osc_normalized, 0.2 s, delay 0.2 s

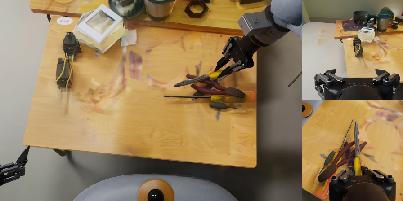R 516 -183 30, -15 41 -90, 94 35 0, 18. L 304 329 153, 79 -21 -57, -27 -96 -3, 102. Camera 98 10 979, 34 -1 -94, -2 -100 0

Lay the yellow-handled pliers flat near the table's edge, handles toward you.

[-0.001, -0.001, 0.040, 0.000, 0.000, 0.000, 1.00, 0.000, 0.000, 0.000, 0.000, 0.000, 0.000, -1.00]
